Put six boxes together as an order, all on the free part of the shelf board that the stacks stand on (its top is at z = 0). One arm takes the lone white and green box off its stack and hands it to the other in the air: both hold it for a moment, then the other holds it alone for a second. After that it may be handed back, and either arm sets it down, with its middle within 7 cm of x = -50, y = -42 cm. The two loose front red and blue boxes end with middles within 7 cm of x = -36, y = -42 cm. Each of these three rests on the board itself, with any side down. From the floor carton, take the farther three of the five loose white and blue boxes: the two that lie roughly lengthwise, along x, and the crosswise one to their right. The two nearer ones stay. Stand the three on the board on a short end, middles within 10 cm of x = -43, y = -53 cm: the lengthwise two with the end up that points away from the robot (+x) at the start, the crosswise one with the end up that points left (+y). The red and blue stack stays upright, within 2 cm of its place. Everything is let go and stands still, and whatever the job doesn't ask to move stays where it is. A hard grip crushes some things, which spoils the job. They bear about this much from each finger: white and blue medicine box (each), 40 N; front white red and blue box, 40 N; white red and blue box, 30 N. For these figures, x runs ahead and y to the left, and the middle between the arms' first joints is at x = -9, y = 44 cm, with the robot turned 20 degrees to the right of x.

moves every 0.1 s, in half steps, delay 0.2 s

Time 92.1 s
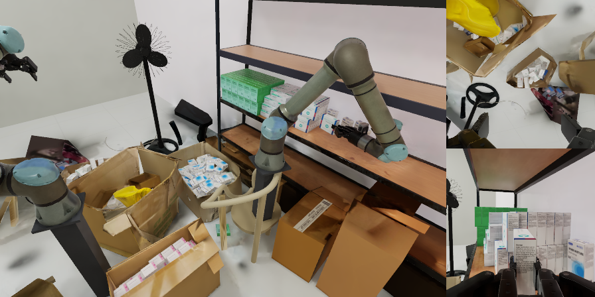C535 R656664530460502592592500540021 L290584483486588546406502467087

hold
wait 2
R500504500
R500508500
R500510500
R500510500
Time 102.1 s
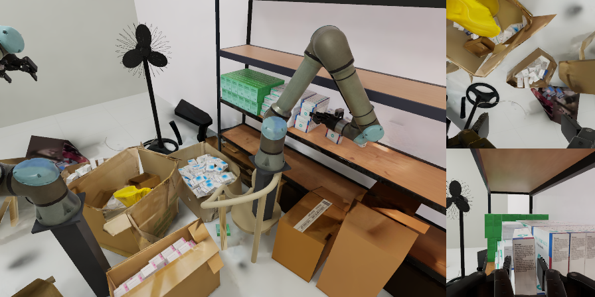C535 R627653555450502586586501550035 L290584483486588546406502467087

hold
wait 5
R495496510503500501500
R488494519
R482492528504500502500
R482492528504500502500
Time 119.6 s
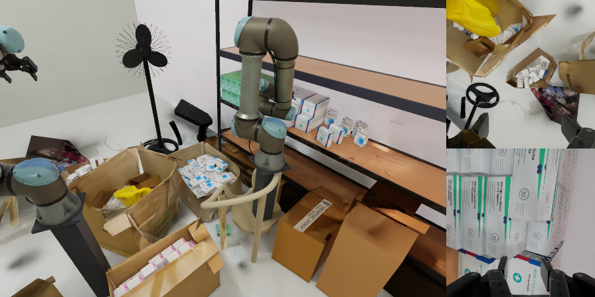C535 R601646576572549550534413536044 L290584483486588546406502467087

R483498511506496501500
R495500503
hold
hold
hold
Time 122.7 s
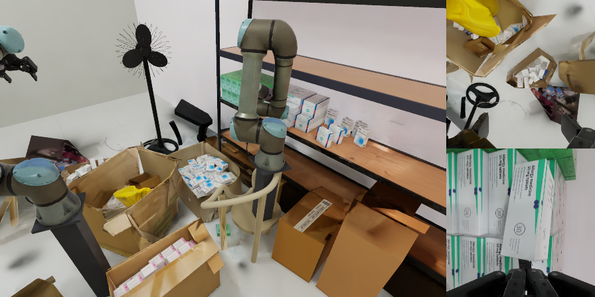C535 R591649591568546558535411530001 L290584483486588546406502467087

R484498482506500494500
R478498476507500493500
R476498477506500491500
R479498478505500492500
R480498479505500492500
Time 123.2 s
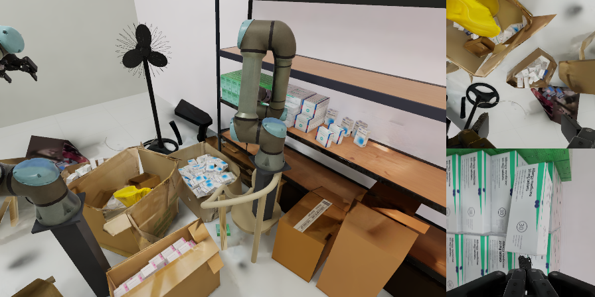C535 R588648588569541559532409527001 L290584483486588546406502467087

R484498482506500494500
R483500484506500494500
R486500485
R485492498504500495540
R482484509506500491540
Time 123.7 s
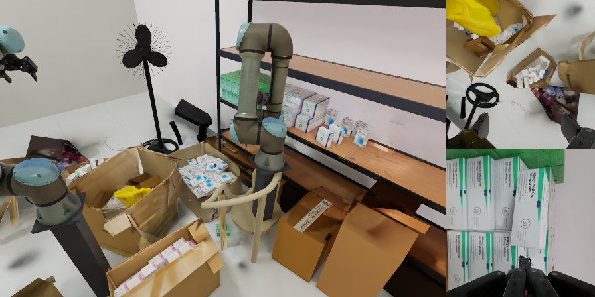C535 R584648584571535561527406522001 L290584483486588546406502467087

R479478520510500489540
R480480517510500489540
R480480517508500490540
R487488510505500492532
R494496506501500497520
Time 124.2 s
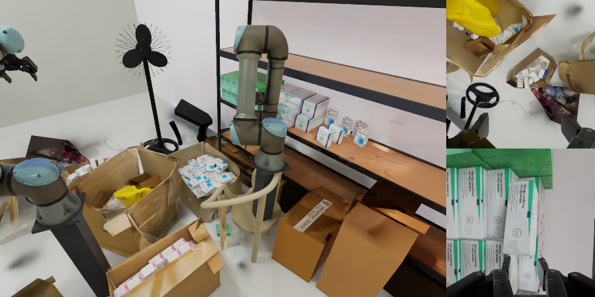C535 R580644586574527562521404517042 L290584483486588546406502467087

R500502500500500500508
hold
hold
hold
hold
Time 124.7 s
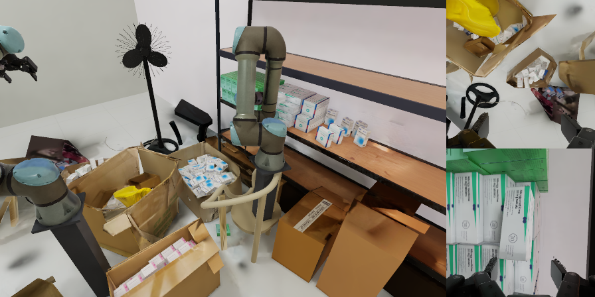C535 R579643587574524563519403516068 L290584483486588546406502467087

R505506509
R509514518502500499500
R511520526
R511520526502500496500
R510518524
R509518523502500496500
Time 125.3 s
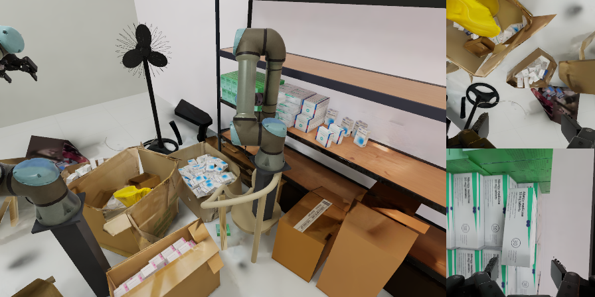C535 R580645590574523563518403515068 L290584483486588546406502467087

R508516521
R507512515
R510506513
R514504510
R516504511
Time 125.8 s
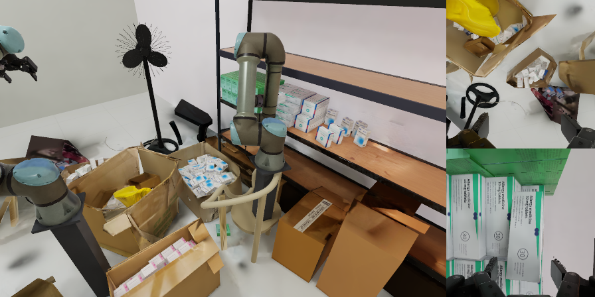C535 R582649595575521563516402514068 L290584483486588546406502467087

R510504508
R507502507
R507502507
R509504506
R508504505
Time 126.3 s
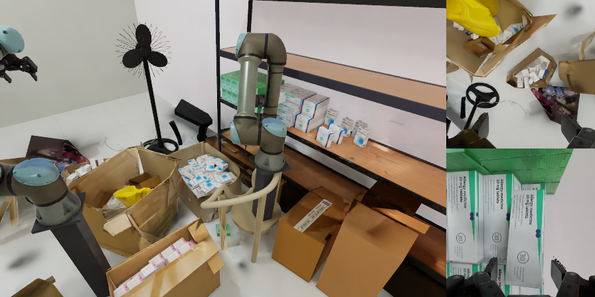C535 R585649597575521563516402514068 L290584483486588546406502467087

R505502504
R505500504
hold
hold
R500500500500500500460
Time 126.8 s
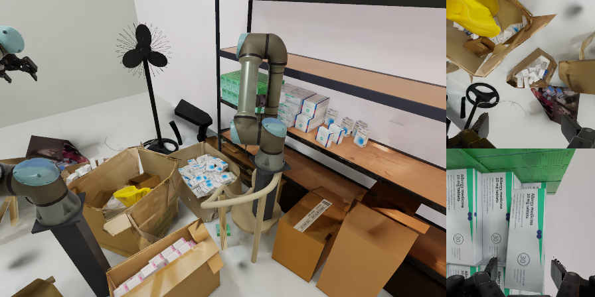C535 R586650598575521563516402514068 L290584483486588546406502467087

R500500500500500500460
R500500500500500500460
R500500500500500500460
R500500500500500500460
R500500500500500500460
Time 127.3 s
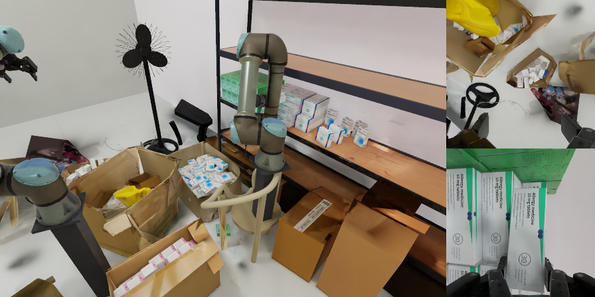C535 R586650598575521563516402514045 L290584483486588546406502467087

R500500500500500500460
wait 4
R496490498
R491480494
R486470490
R490478492
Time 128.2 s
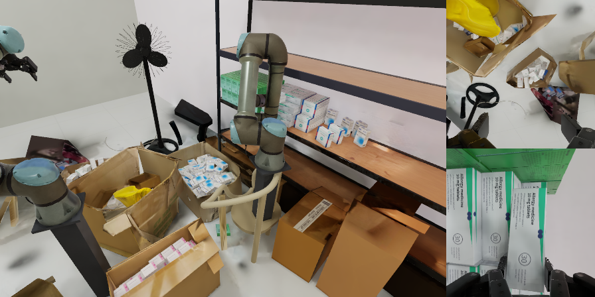C535 R586649598575521563516402514045 L290584483486588546406502467087

R495488496
hold
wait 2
R491488494499496498490
R471462476492488495490
R442432449485478491490
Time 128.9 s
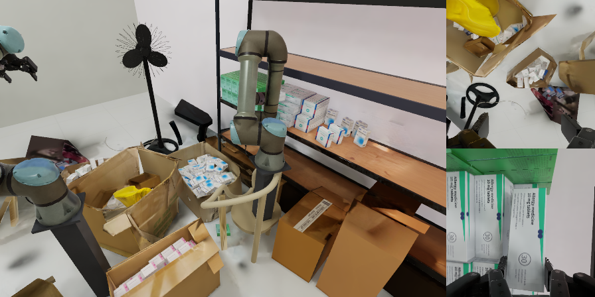C535 R584646596575521563516402514045 L290584483486588546406502467087

R424418422479470489490
R420428408480466487490
R430450409483470487490
R452474433488478491490
R477490467492490495490
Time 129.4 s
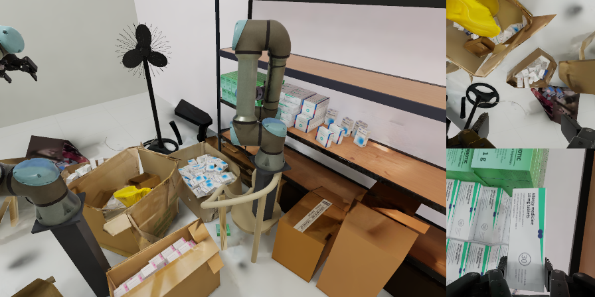C535 R571632582563524574505404528045 L290584483486588546406502467087

R496498493
hold
hold
hold
R494500506500498500490
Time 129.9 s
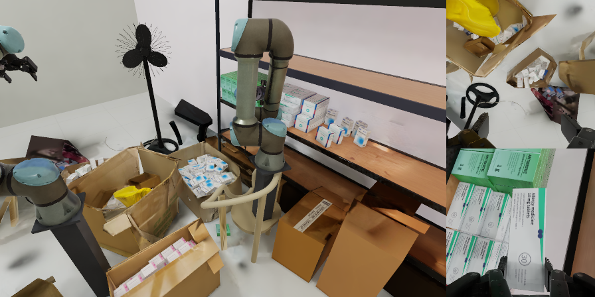C535 R567630576559526577500405532044 L290584483486588546406502467087

R478502518498490501490
R455506537492478503490
R430508555488466503490
R406506565486458504490
R382506568484450505490
R362502562483444506490
R347496552482438509490
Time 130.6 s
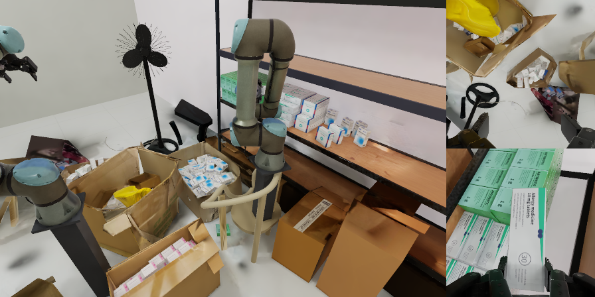C535 R553631586540533585494408539044 L290584483486588546406502467087

R336488535482434509490
R332478517483432511490
R331470496486434511490
R338462478487436513490
R348456463490440514490
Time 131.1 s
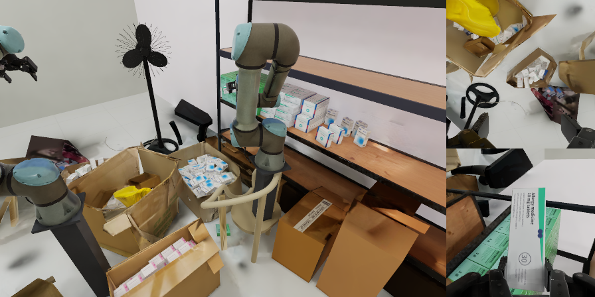C535 R518629595494547588479413545044 L290584483486588546406502467087

R366450451491446512490
R384452445491452512490
R406456447493460511490
R432464458496470509490
R459476471499482506490
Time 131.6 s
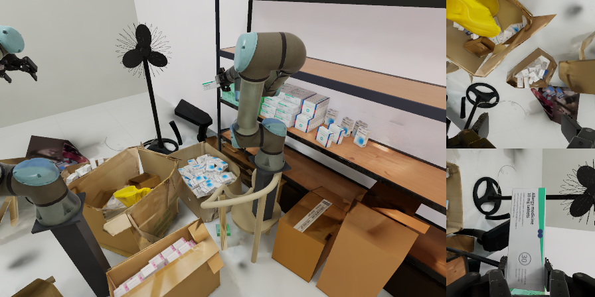C535 R487620586453551572469414540044 L290584483486588546406502467087

R483488487499492503490
R495496496
hold
hold
hold
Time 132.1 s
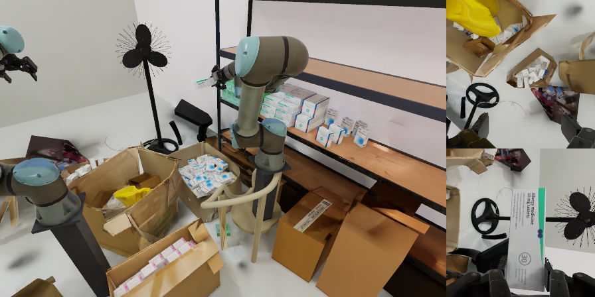C535 R480616581444550566468413538044 L290584483486588546406502467087

L506498510500502500500
L525492541502510496500
L556484587505520492500
L592478634508530486500
L627476671508540483500
L662478698511548479500
L696486715512556478500
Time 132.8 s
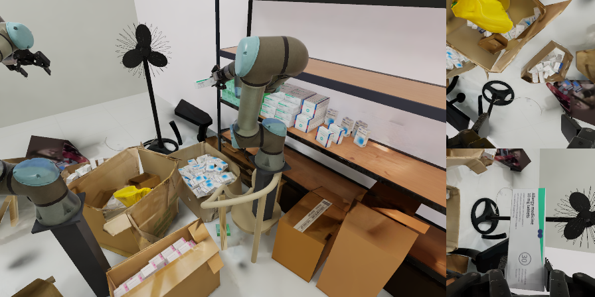C535 R480616581444550566468413538044 L301581500497587550402508480087

L732498719513560475500
L657504640507542484500
L675512631508544483500
L710522634512550481500
L690524620510542482500
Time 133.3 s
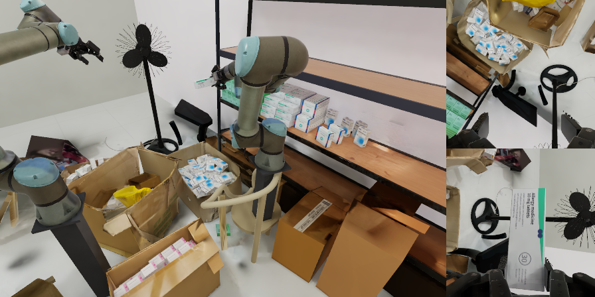C535 R480616581444550566468413538044 L342579542530580551405524520087

L696536600508542483500
L717548589512548481500
L698546580511544484500
L686554554508542483500
L697560541510542482500
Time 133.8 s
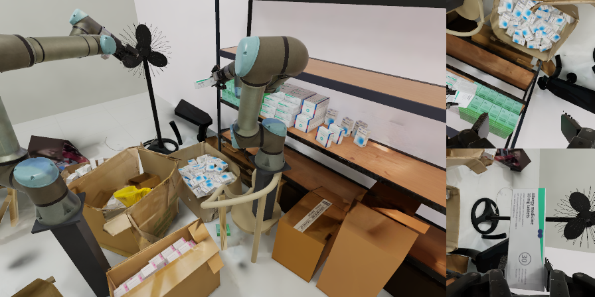C535 R480616581444550566468413538044 L389587567559570541423533555087

L757588539511556477500
L720588514511548479500
L678580498508540483500
L633564491508530486500
L580540493505520492500
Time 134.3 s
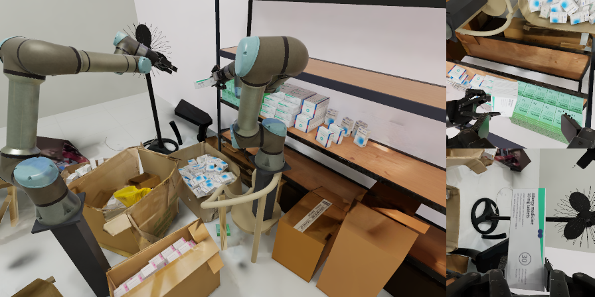C535 R480616581444550566468413538044 L434603574580557521452537579087

L536518497502508496500
L509504499
hold
hold
hold
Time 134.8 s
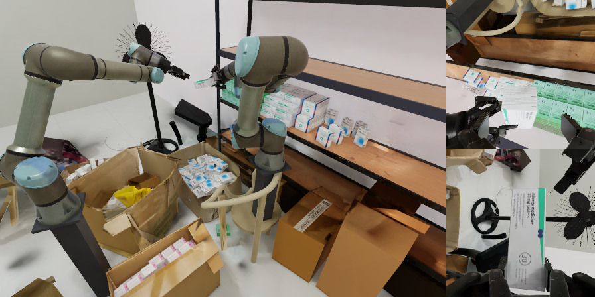C535 R480616581444550566468413538044 L448610573584552514463537585087

L532520506
L595558517
L620576520
L582552511
L524518504
hold
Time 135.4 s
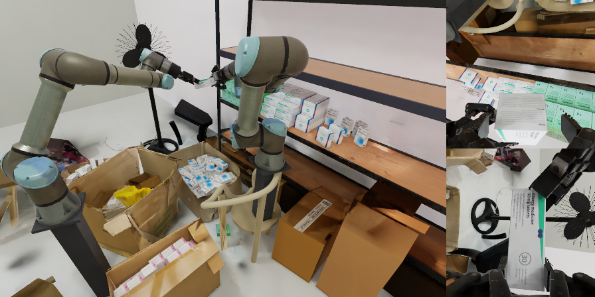C535 R480616581444550566468413538044 L463618575584552514463537585087

hold
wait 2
L500500500500500500460
L500500500500500500460
L500500500500500500460
L500500500500500500460
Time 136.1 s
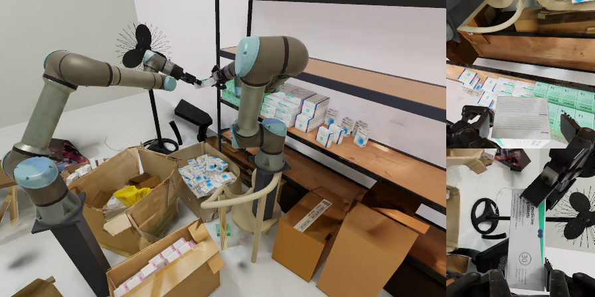C535 R480616581444550566468413538044 L464619576584552514463537585077

L500500500500500500460
L502500499500500500460
L502500499500500500460
L502500499500500500460
hold
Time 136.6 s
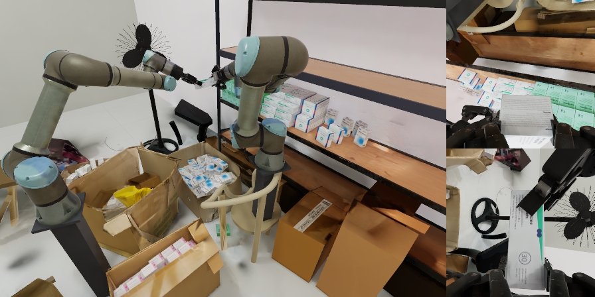C535 R480616581444550566468413538043 L464619576584552514463537585052

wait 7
R500500500500500500529
R500500500500500500529
R500500500500500500529
R500500500500500500523
R500500500500500500511
